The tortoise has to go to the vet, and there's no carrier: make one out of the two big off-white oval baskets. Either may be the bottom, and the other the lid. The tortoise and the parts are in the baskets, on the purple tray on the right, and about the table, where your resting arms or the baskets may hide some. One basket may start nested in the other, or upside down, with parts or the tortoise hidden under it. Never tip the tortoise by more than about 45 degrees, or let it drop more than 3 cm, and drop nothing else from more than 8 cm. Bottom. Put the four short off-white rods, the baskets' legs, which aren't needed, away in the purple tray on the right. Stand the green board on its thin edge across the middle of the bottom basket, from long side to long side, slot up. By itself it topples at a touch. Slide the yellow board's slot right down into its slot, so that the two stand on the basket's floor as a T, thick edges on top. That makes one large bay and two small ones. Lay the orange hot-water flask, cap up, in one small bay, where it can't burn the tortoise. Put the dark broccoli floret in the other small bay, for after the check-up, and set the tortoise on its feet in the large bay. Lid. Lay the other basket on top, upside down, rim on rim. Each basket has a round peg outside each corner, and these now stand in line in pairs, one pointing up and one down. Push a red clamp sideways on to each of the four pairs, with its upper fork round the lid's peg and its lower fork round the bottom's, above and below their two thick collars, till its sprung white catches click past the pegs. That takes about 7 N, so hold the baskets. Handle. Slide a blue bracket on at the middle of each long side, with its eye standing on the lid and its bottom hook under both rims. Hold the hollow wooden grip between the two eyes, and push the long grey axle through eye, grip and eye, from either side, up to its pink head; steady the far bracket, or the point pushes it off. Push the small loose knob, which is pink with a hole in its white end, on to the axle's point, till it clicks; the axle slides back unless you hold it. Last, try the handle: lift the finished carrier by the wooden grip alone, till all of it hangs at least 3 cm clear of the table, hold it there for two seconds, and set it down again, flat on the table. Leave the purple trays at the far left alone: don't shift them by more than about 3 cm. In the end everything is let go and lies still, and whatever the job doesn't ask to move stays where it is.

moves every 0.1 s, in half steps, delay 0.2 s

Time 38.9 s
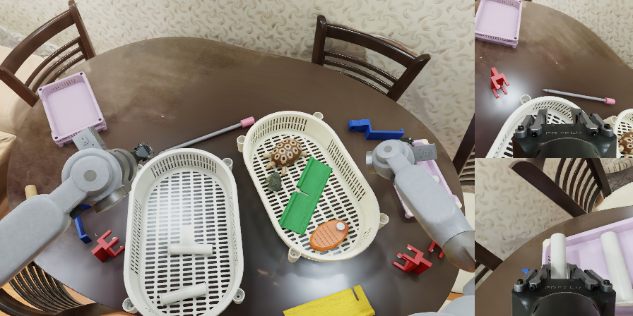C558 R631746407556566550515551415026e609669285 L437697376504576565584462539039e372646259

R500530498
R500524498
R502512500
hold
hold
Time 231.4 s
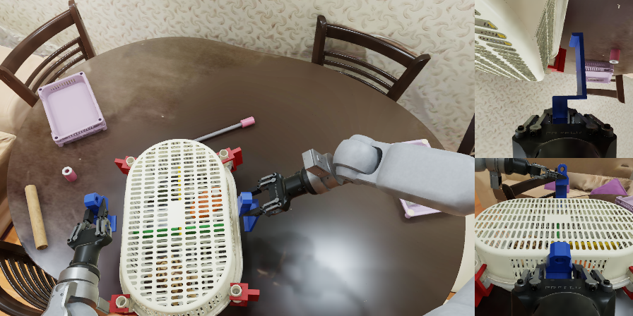C558 R497710346419559492489499599044e617621301 L413703344492523597403519488023e358640224

L499508496
L500504498
hold
hold
R492500501 L508502499
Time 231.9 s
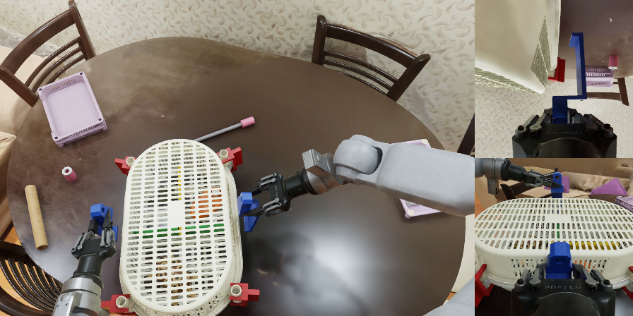C558 R497710346419559492489499599044e617621302 L415708341494525597402515490023e358643221

R486500500 L516502501
R476498496 L524502502498500500490
R470498495 L528500503
R468498495 L530498503e508524499
R470498495 L528500503498502500490e509526495
R475500494499500494490 L524500502497500506490
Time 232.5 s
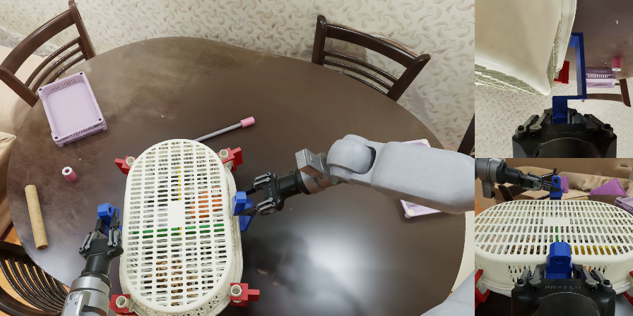C558 R492710346419559492490499599044e615621304 L420708342494526596402514490023e360646224

R477502494498500487490 L522496504500500512490
R476496496500498486490 L524498502500502514490
R478496498503498484490 L520504499497500516490
R480498497502498488490 L518502501498500512490
R483498495502498490490 L516500501498502510490
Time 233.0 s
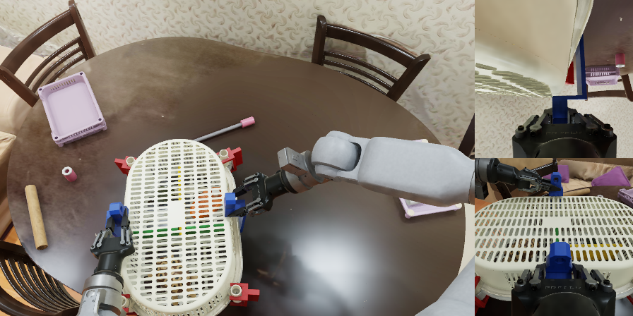C558 R488711346425566493491500600044e612620308 L424709342492527596401505490023e361651226

R489498496 L506500501
R491498494 L504500501
R495498495
R495498495
R495498495
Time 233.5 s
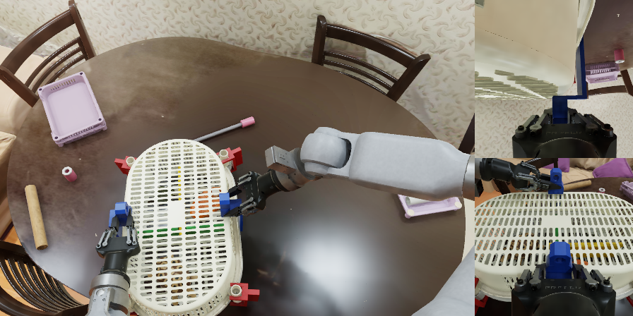C558 R486711345430571493490500600044e609618310 L427709343491527596400499491023e363653228

R495498495
R495498495
R495498495
R496498497
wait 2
R498498500500500502520 L500500500500500500520
R498498500500500502520 L500500500500500500520
R500500500500500500517 L500500500500500500517
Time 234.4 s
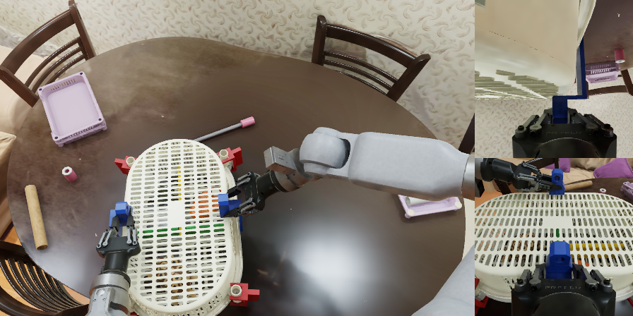C558 R485711345429571493490500599045e609618310 L427709343491527596400499491025e363653228

R504504503500500498506 L500500498500500500505
R506504503
R506504503
R505504505
R517492507 L500498486
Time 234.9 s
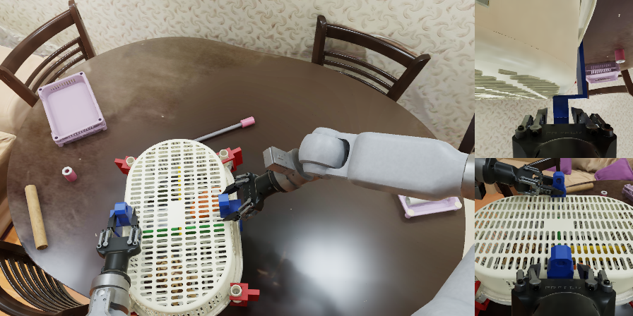C558 R485710344429570492489500599062e609618310 L427709342491527596400499491041e362652228

R529480507 L501494470
R549462512 L505490446
R561450512 L508482430
R560458530505502497500 L499478433496498497500
R554470542509502493500 L487472443495498495500
R541500568515504486500 L466464476492496497500
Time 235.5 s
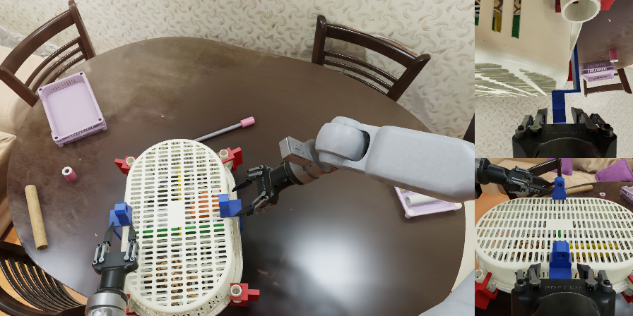C558 R494702345430570491488500599062e614616304 L427705331490527596400499490041e361649222

R530522586517504483500 L447464501487492496500e484448453
R524542610522502477500e466508543 L421464525487490496500e486442451
R527552628527502472500e457512549 L405474533483488493500
R520556633529502474500 L386496539481486495500
R516558633531502475500 L377510544478486496500
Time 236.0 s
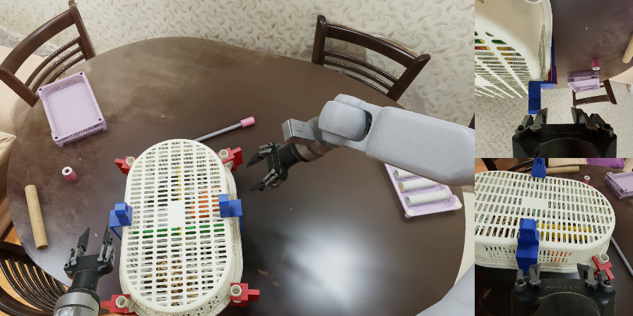C558 R501704365441580504487486598062e611615308 L414700328486540590401502484041e357637211

R512562632531502475500 L369534541476484496500
R510564630529500472500 L373540543480484497500
R502568628531498473500 L376558538480484497500
R496568629533498475500e419546549 L382566537480486497500
R490572616531498475500e416556542 L387578533480486497500e503532529
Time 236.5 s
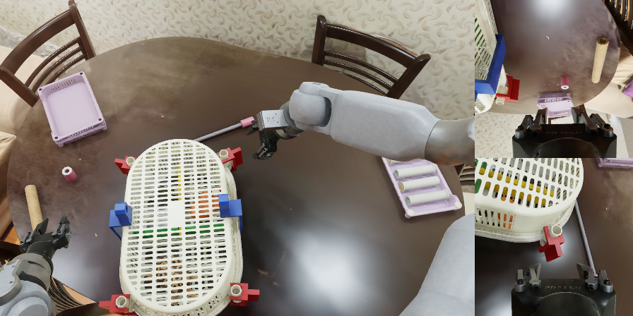C558 R502718398459587528480462590062e594617322 L385708337478560577404502471041e356630208

R483570611530500479500 L391584532480486497500e506540536
R481558588525498482500 L407594525483486495500
R488552569519498483500 L415592522487488496500
R498536548514500488500 L433580513488492498500
R501524531510500491500 L444568507490492500500
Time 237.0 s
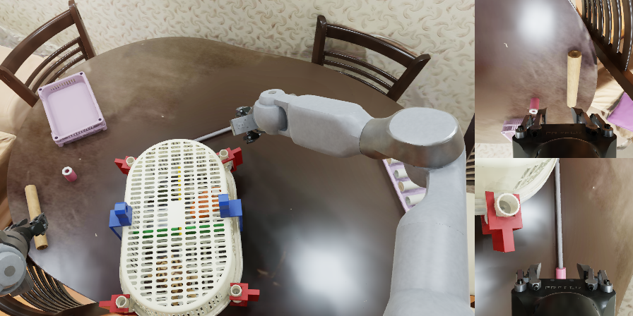C558 R495733426474582551467443575062e573628332 L360732346474573563408501461041e357638217

R511514516505502495500 L465546504494494499500
R513508508 L477532502
R515506505 L486516500
R513504504 L494508499
R513504504
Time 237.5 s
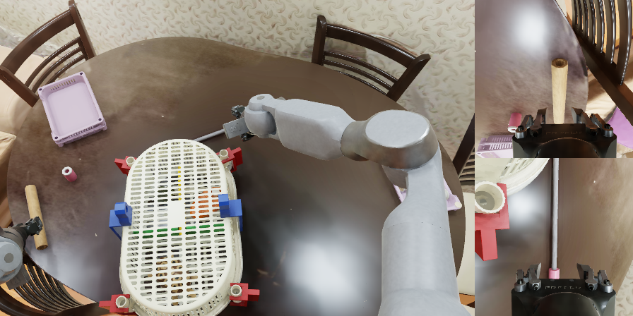C558 R493736429476581554465441573062e567631334 L352742347473577558409499458041e358643223

R513504504
R513504504
R513504504
R511504504
R510502504
R506502503
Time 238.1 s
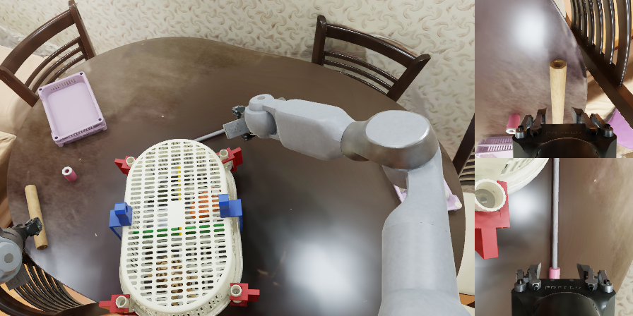C558 R494736430477581554465441573062e567631333 L351743347473577558409499458041e358643223

R504502503
hold
hold
hold
hold
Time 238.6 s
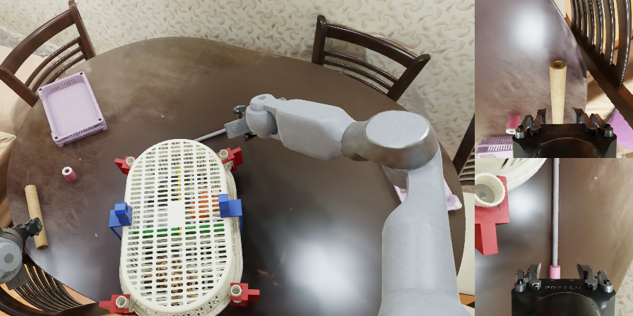C558 R495737430477581554465441573062e566632333 L351743347473577558409500458041e359644224

hold
R497510506500500500460 L496512511
R494522513500500500460 L490526523498500500500
R490542523498500500471 L482544535
R488554533500500500489 L473554542
R490552533 L474546534
R493546529 L474534522
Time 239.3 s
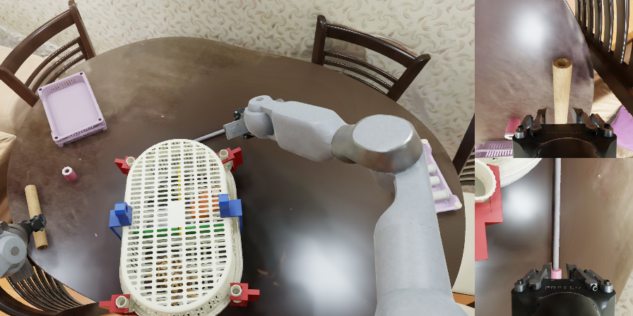C558 R493744434477581554464441573024e560636334 L350751354474577558409500459041e361647229

R494534525 L481524515
R497526520 L486518512
R498518514 L491510505
R498514512 L496504501
R497508506
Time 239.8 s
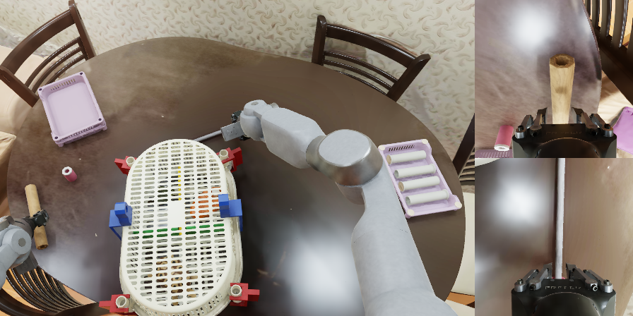C558 R491753440477581554464441573023e549645333 L347756358473577558409499458041e364652236

hold
hold
hold
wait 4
R500502498498500500477 L500498500498498500460
R500502498498500500477 L500498500498498500460
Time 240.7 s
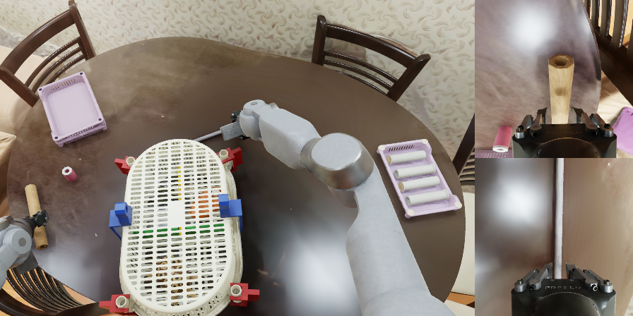C558 R491753441477581555465441573023e546647332 L346757358473577558409499458041e364652236

R500498502500500500487 L500498502500500500471
R500498502500500500489 L498498500500500500473
R500498502502500500489 L498498500500500498473
R500498502502500500489 L500498500500500500473
hold
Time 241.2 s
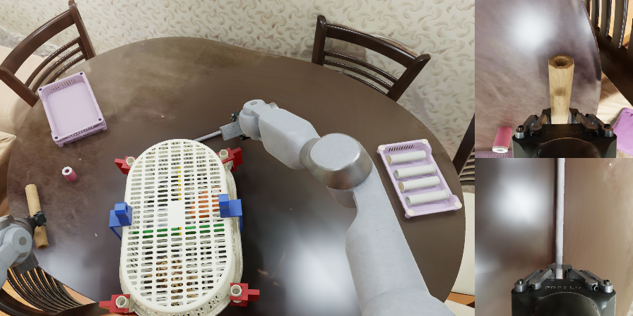C558 R491754440477581554465442573012e546647332 L347757358473578557409499458028e364652236

R504498503
R504498503
R504498503
R504498501
hold
hold
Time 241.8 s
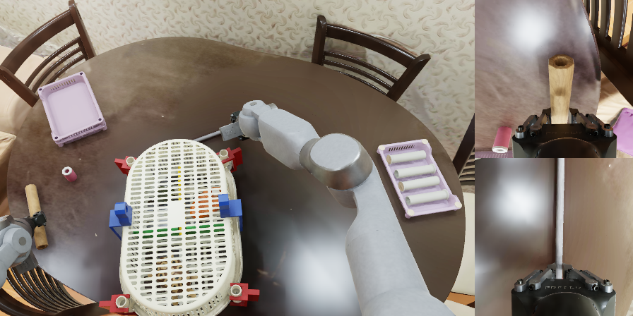C558 R491754440477581554465441573012e546647332 L347757358472578557410499457028e364652236

hold
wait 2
R502484502 L498484502
R502470502 L498470500
R501434504 L502440502502502498490
R502410500500500500490 L510420502
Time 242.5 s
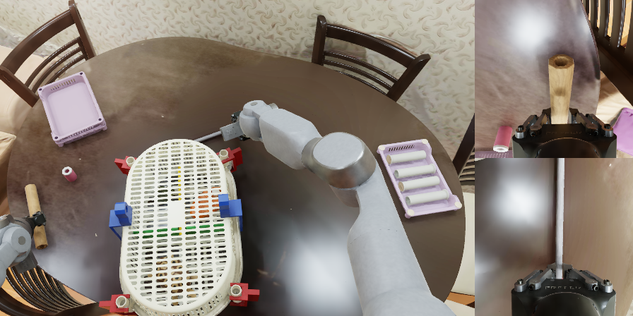C558 R492752440478581554465442573012e550643333 L346754358472578557410499457028e363650235

R519392497496502499490 L532410501502514500490
R534390490492504497490 L559412500502526500490
R551382488492508497490 L580408493500536498490
R555376487492508497490e570432492 L593400491500542498490
R562380482490510496490e569438485 L601400489502546498490
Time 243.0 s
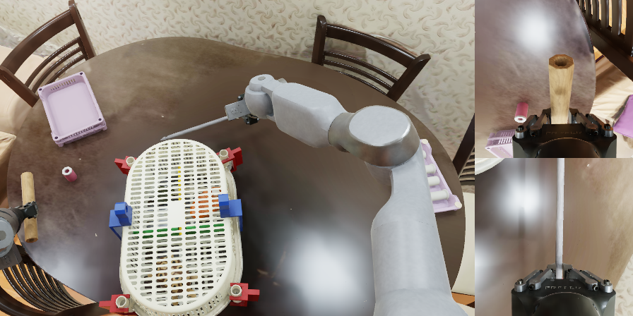C558 R500727438483585550467447578012e563627334 L355733357482578560404499473028e358640227

R564382481488512500490 L608408488502550498490
R575394474486512498490 L610414484500552500490
R590402471487514496490 L612418485500552500490
R599422456483518495490 L616424485502554498490
R602432450482520497490 L616428483500554498490
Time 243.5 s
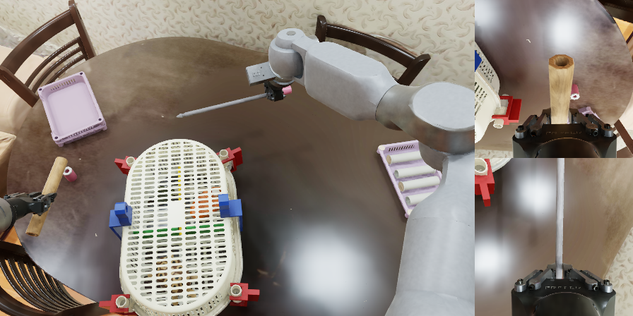C558 R518703432491591541473458587012e577613331 L379711354508578562401499514028e356631219

R603454441480520497490 L615436479500556500490
R609470433478520496490 L620438484502558500490
R603498422476520498490e557498465 L625450483500558500490
R597516419476522500490e555508465 L625452483500560498490
R584542415475522502490 L623462482500560498490
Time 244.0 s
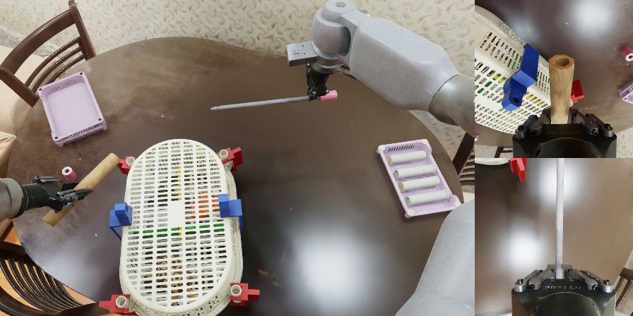C558 R549692413502598521491479597012e593604322 L414693349541578548425499566028e356626225

R578558414476520500490 L623470482500560500490
R565580416478518500490 L621488482500560500490
R557594418477516502490 L614502485500558500490
R545608428481514503490 L589516487498544500490e532490585
R537616439483514503490 L570518492498534500490
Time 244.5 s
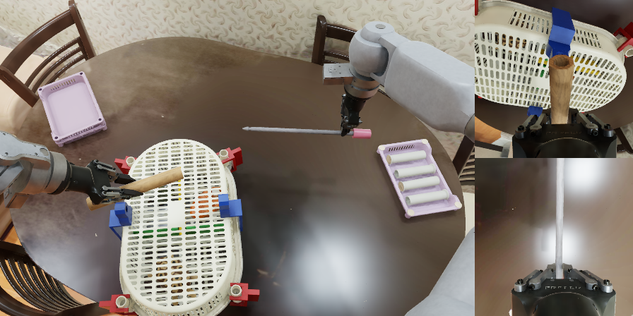C558 R568708392502600500509500600012e603610315 L447687343561577519472499596028e360624244

R528618446486510502490 L541516495498522502490
R526614454487508502490 L527510496500514500490
R521592463489508502490 L510504500500506500490
R517574472494506501490 L502504498
R505546485496504501490
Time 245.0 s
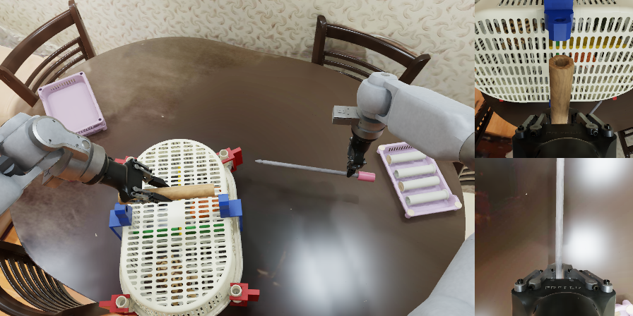C558 R576736378499599487518513597012e605619314 L458689342563577507491499600028e365623257

R502530488
R498512502
R497504504
R495500505
R495500503
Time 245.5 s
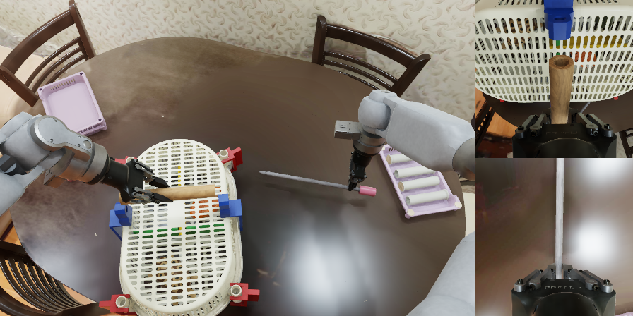C558 R577743376499599485520515597012e605623314 L458690342563577506491499600028e366623257

R495500503
R495500503
R495500503
R495500503
R495500503
R497500504
R498500502
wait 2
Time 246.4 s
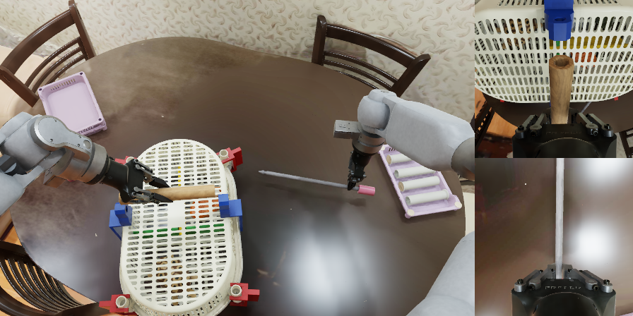C558 R576743376498599486520514597012e604624315 L458690342563577506491500600028e366623257

R500516500
R500534500
R502544498
R502546500
R502536500
R502526498
R502512500
